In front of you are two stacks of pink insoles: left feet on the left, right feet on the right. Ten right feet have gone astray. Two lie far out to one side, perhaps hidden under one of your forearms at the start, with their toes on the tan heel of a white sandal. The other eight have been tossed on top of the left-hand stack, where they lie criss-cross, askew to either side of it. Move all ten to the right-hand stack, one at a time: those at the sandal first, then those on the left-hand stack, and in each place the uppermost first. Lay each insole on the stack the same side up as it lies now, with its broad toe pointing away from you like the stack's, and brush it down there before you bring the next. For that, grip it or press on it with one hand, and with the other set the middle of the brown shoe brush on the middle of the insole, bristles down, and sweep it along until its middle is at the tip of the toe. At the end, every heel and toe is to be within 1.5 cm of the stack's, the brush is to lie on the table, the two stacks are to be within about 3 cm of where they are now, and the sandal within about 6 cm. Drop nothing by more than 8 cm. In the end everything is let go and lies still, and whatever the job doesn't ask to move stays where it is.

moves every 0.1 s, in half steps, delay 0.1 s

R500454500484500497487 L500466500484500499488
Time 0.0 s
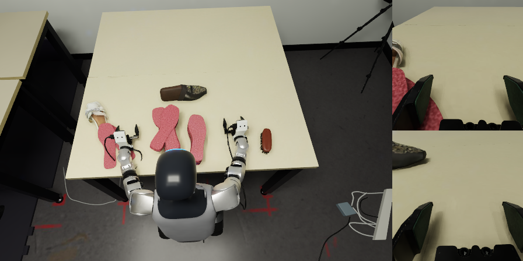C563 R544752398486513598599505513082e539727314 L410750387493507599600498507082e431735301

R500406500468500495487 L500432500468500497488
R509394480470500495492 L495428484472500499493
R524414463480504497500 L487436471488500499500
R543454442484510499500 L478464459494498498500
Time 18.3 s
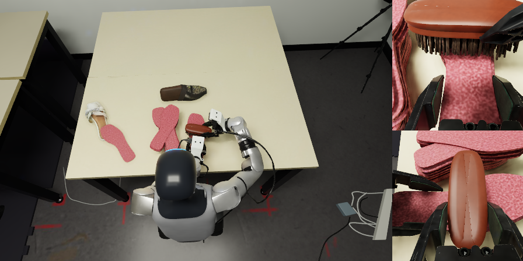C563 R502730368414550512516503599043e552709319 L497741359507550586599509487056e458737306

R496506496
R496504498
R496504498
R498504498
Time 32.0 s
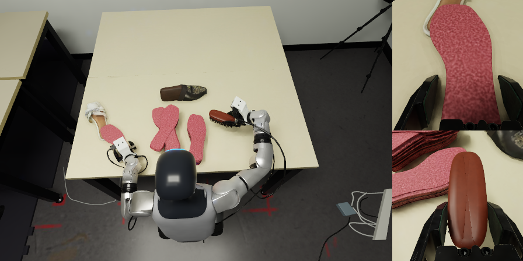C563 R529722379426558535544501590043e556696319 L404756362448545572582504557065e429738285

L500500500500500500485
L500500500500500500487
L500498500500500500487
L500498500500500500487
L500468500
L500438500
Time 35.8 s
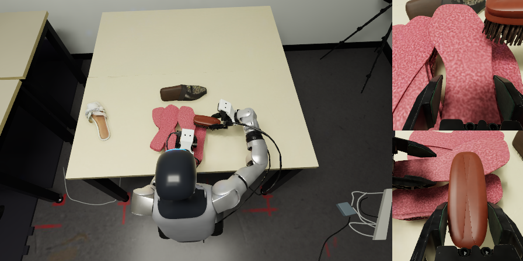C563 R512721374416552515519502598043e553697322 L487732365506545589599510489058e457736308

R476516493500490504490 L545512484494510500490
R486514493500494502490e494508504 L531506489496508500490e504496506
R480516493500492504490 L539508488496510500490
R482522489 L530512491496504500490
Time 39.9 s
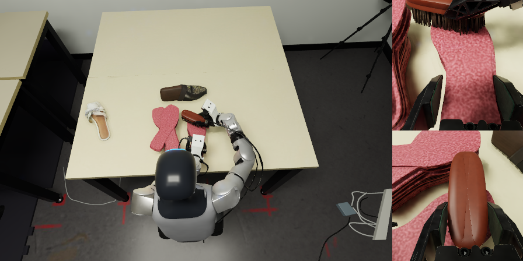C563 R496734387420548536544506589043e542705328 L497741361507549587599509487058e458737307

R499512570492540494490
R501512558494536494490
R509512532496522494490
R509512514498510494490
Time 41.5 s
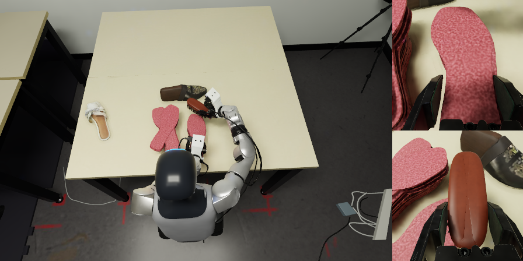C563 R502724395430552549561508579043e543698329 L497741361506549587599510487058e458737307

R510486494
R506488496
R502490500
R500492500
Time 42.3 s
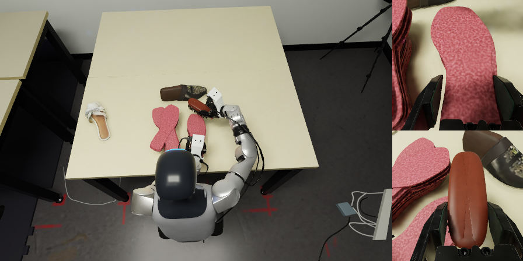C563 R503723394429552547559508580043e544697329 L497741361506549587599510487058e458737307

hold
hold
hold
hold
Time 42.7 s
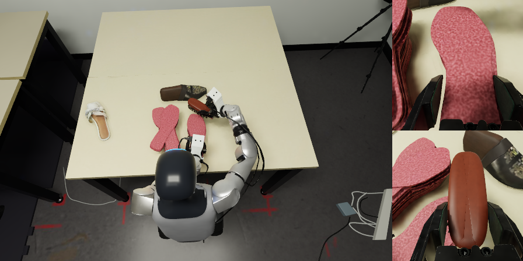C563 R503722394429552547559508581043e544697329 L497741361506549587599510487058e458737307

hold
L500498500498500500514
L500498500498500500513
L502498500500502500509
hold
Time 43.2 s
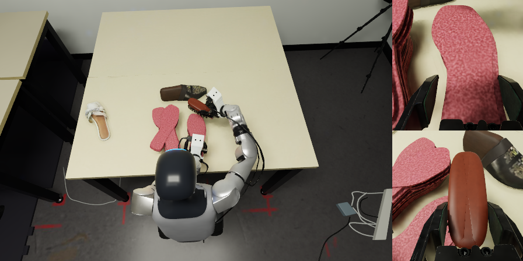C563 R503722394429552547559507581043e544697329 L496741361506550586599510488069e459737307

hold
L504498498
Re498500502 Le496498504
R527500485500494498490 L502482506
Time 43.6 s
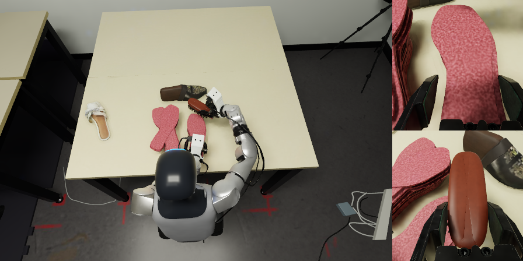C563 R503722394429552547559507581043e545697328 L497741361506550587599510487069e459737307

R553502472500490496490 L499468514
R560502467500488494490 L495464518
R556506460500486494490 L471468523502508498500
R560508457500484494490 L451472526506518496500
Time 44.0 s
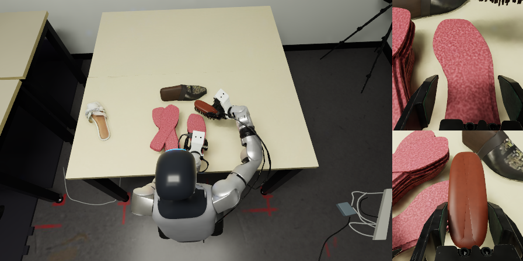C563 R512722390429554544556505583043e549696325 L497736363508548587598510486069e458735310

R560510461500486494490 L447472524508522494500
R560508463500484494490 L445468520506526490500
R564508461500484494490 L439468517504526490500e420488502
R566508463500488494490 L437470517504524492500e422486497
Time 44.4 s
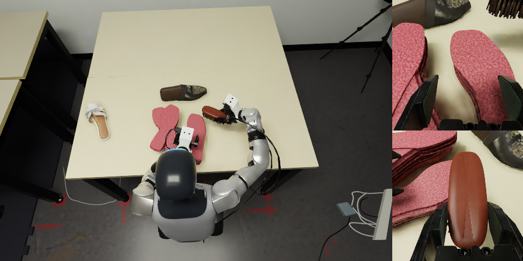C563 R522722383427556538547502588043e554695321 L487732368520545587596509473069e447733312

R541508476500494496490 L435482511500520492500
R517506489 L423494513496514494500
R506506496 L421498510494510494500
R504506496 L448494510496506494500
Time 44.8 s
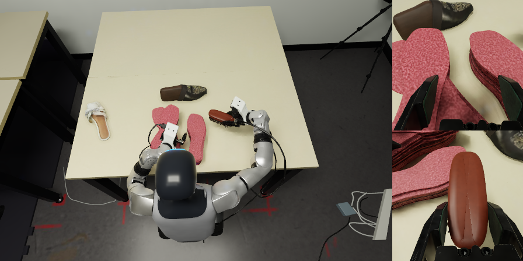C563 R528722380426558535544500590043e556695319 L473730370533545583592506461069e432730310

R506506498 L456494508496504494500
R504504498 L458496510496502494500
L449500512
L455498512
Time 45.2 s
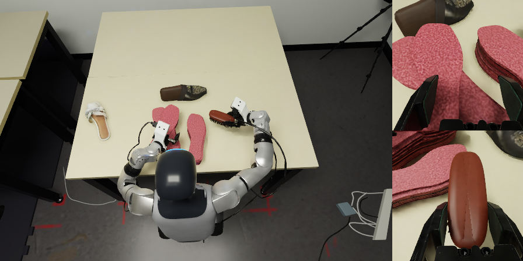C563 R529723379427558535544501590043e556695319 L469730370538546580590503456069e425727308

L459496512500496498500
L463496510
L465496510
L465498510498494500500
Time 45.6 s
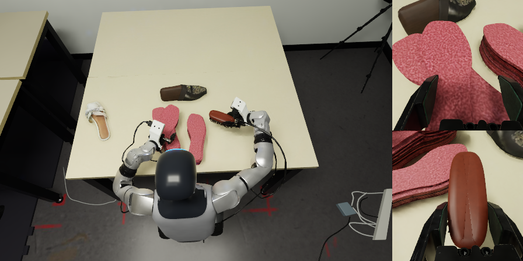C563 R529723379427558535544501590043e556695319 L465730370540546579589501455069e422726306

L463496510
L465496510
L474496509
L480496509
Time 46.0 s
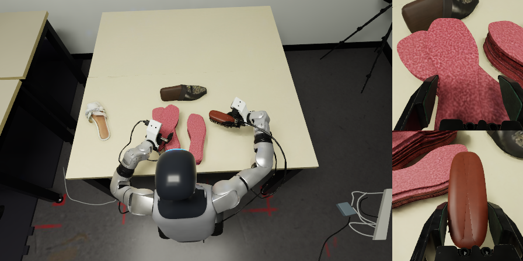C563 R529723379426558535544501590043e556695319 L462730371540547579589500454069e420725305

L480496507
L482496507
L482496507
L482496507
L486498505
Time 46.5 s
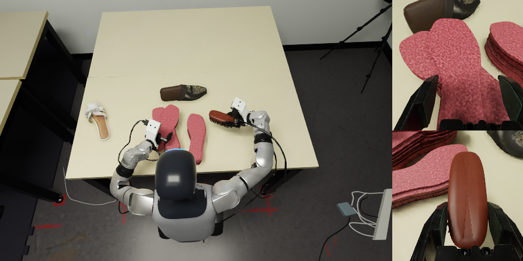C563 R529723379426558535544501590043e556695319 L461730371539547579589500455069e420724304

L490500504
L494500502
hold
hold
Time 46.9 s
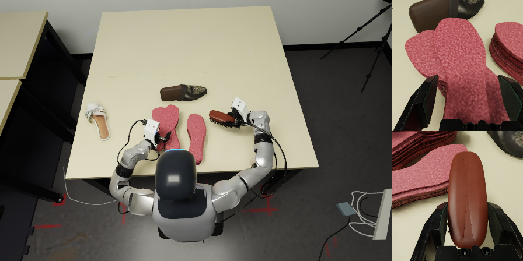C563 R529723379426558535544501590043e556695319 L460730372538547580590501457069e420724304

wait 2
L500512502
L500522502498502502500
L500526502
L502524500
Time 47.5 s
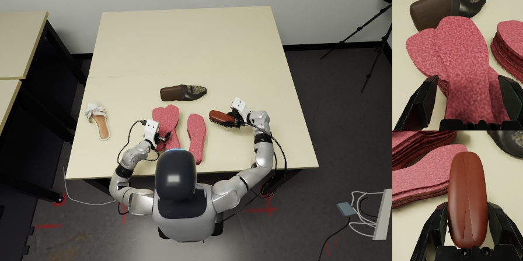C563 R529723379426558535544501590043e556695319 L459731372537547580590501457069e420725303

L502522500
L504520500498502502500
L504518500
L504520500
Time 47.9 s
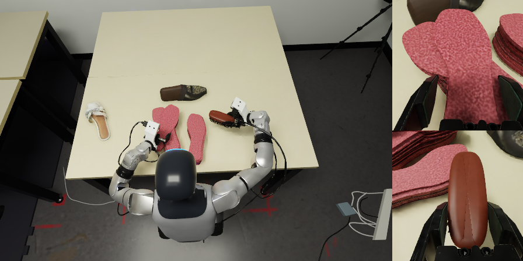C563 R529723379426558535544501590043e556695319 L459735372537548579590501457069e419725302

L504514500
L504508498
L504504498
L504504498
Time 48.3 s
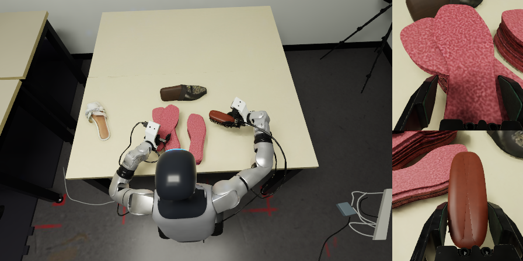C563 R529723379426558535544501590043e556695319 L459737372537548579590501457069e419726302

L506502498
L504502498
L504502498
L504500498
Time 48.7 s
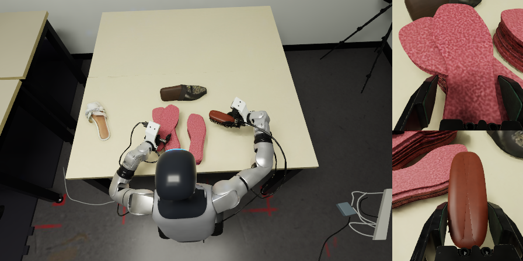C563 R529723379426558535544501590043e556695319 L459737372538549579590501456069e419726302

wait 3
L502498498500502500476
L502498500500502502476
L500498500500500502485
L498500500500500500487
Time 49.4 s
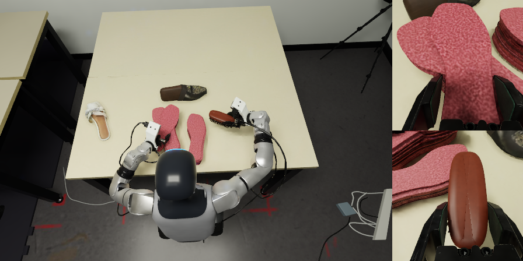C563 R529723379426558535544501590043e556695319 L459737372538549579590502456059e420726302

L498500500500500500487
L498500502502500500487
L498480502
L498460500
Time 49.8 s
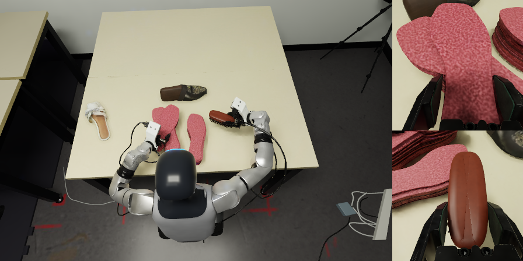C563 R529723379426558535544501590043e556695319 L459737372538549579590502456058e420726302

L528462495502496500490
L559478489504494498490
L579494484506494498490
R480504495500490502490 L577504481504490502490
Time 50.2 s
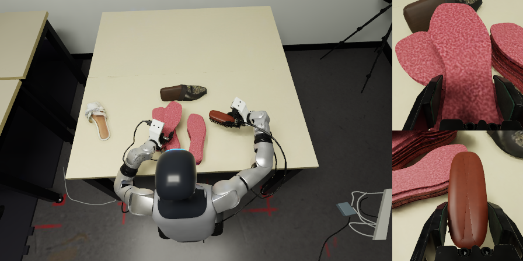C563 R529723379426558535544501590043e556695319 L467731371536546581591502459058e426728307

R462506488500482506490 L579506480504488504490
R449508484502476506490 L579508480504488504490
R445504482502474506490 L577514477502482506490
R439502479502472506490 L577516477500478508490
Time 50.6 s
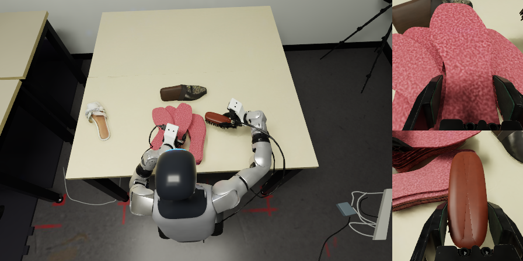C563 R523724378422556529536502593043e555696320 L479732369530544585594502466058e438733309

R443500479502474506490 L573516479498476508490
R443502481502474506490 L565520477496476510490
R460502488502482504490e490504510 L541514484498486508490e552504492
R462506488502484504490 L537514482498488508490
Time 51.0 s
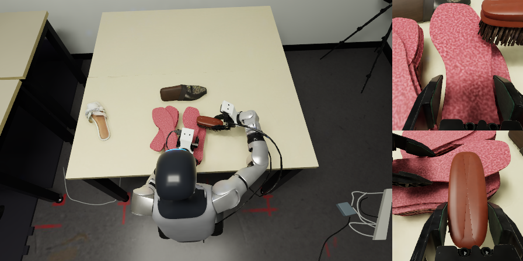C563 R513725374416552516521503598043e553698322 L492734365516547587598504480058e454736309

R480502493502490502490e494502506 L521512487498492506490e520500497
R484498497502494504490e494502506 L521508487e510498502
R492498500e496500504 L508504494e494496508
R480500495502492504490 L529506487498500500490
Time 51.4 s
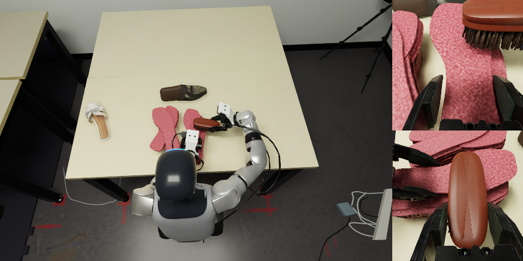C563 R512725373415551514518503598043e552699322 L493736364509548587599507486058e457736309

R482500495502492502490e492504506 L529504487e516496503
R486500497500494502490e494502506 L523502489e508494506
R484500495500492500490 L521504489500496504490
R484500497500492500490 L525506487
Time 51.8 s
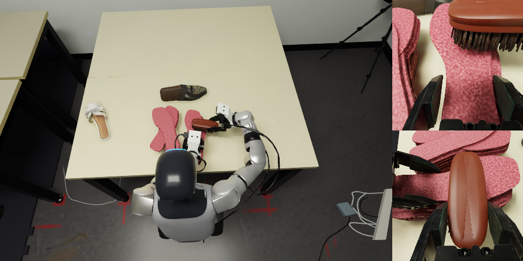C563 R510726373414550512516504599043e552699323 L495737363506549587599507489058e458736309

R478504491502494500490 L525506487
R480508489 L510504494
R477508487 L512504493
R478506489 L512506493
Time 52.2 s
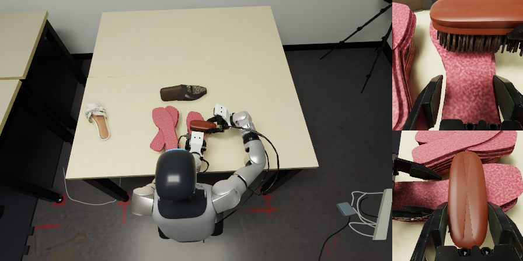C563 R507727371414550510513503599043e552700322 L497738362505550586599507490058e459735309

R480506491 L510506492
R482506491 L510506494
R482506489 L510506494
R486506491 L510506492
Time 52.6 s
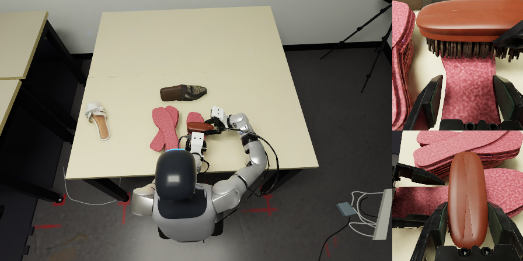C563 R504728370414550510513503599043e552700322 L497739362505550586599507490058e459736309

R490502494 L510504492
R494500498 L510502494
R496500498 L510500494
L508500494
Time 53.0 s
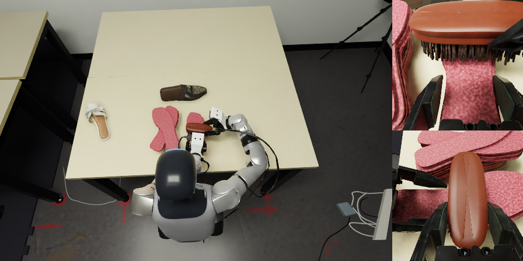C563 R503728369414550510513503599043e553700321 L497739362505550586599507490058e459736308

L508500494
L508498496
L506498496
hold
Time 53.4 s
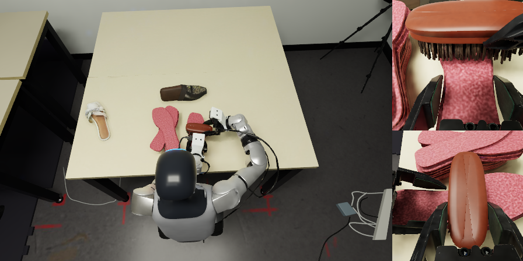C563 R503728369414550510513503599043e553700321 L498739361506550586599507489058e459736308

hold
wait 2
R498512500 L500504500
R496522500 L498508500
R498530500 L498508500
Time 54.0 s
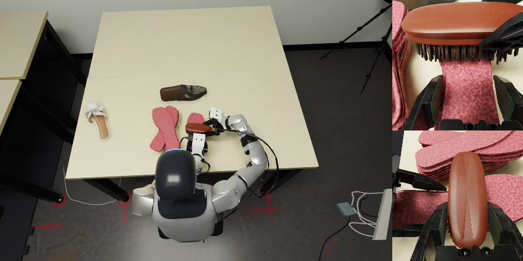C563 R502729369414550509512503599043e553701321 L498740361506550587599507488058e459736308

R500530500 L496508502
R502526502 L498504502
R502522502 L498504502
R501520514498510498490
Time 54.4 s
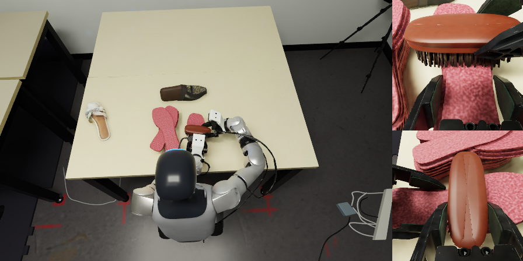C563 R501733369413548509512502599043e551703322 L498740361507550587599507488058e459736308

R499516528496520498490
R496514554494532498490
R495512572492540496490
R494514584492542496490
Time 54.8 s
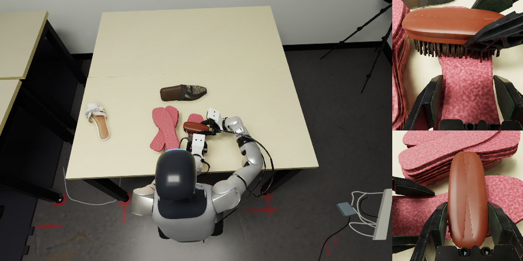C563 R499734375414548518522503597043e549704323 L498741361506550587599507489058e459736308

R496514586492542496490
R501514560494530496490
R503514558494530494490
R499512566494534494490
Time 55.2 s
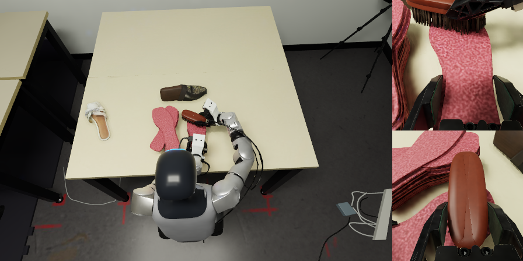C563 R497734387419548534542506591043e541704329 L498741361506549587599507489058e459736308

R499514570494536494490
R505514558494532494490
R512514535496522494490
R513512515496512494490
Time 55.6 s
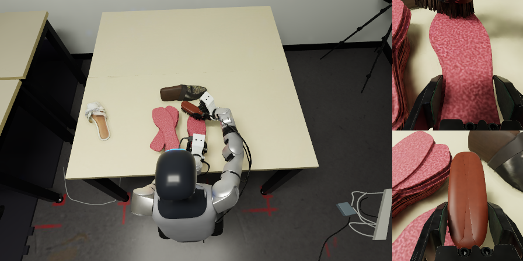C563 R495734398426549546557508582043e533702333 L498741361506549587599507489058e459736308

R512484501498504494490
R512462499498502494490
R506458496
R505464488500494498490
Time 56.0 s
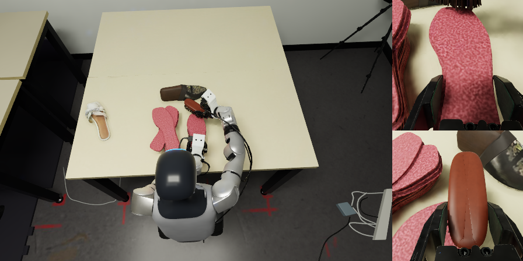C563 R498731399430552549561508579043e534700333 L498741361506549587599507489058e459736308

R515470485502492500490 L500500500
R515478489502494500490e520494493 Le498500500
R509486488500494500490 L500498500
R511486488500494498490
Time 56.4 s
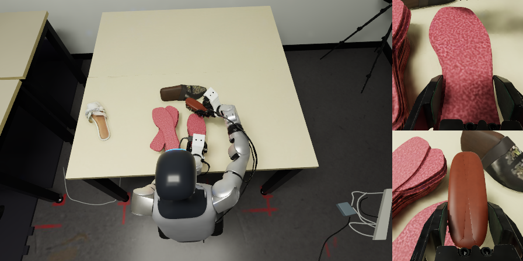C563 R500727397429552547559508580043e538699332 L498741361506549587599507489058e459736308

R515488489502494498490
R515490489502494498490
R512490491 L500498500
R512486493502494498490
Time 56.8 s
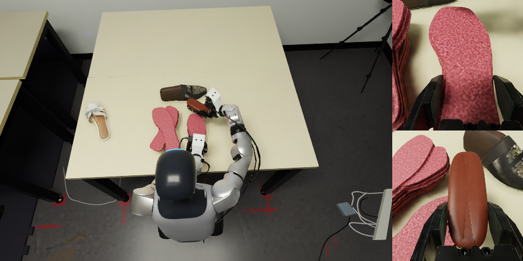C563 R502725395427552545557508582043e540698331 L498740361506549587599508489058e459736308

R506490494e504496498 Le498500500
R508492494
R508490498
R506494498
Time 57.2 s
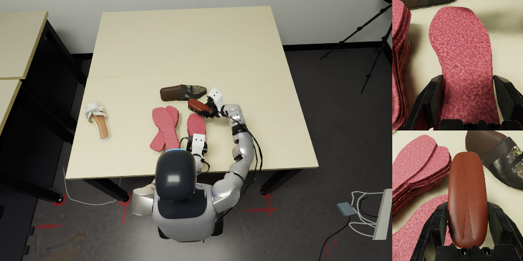C563 R504724394427552544555508583043e542698330 L498740361506550587599508489058e459736308

R504498498
R504498500
R502498500
hold
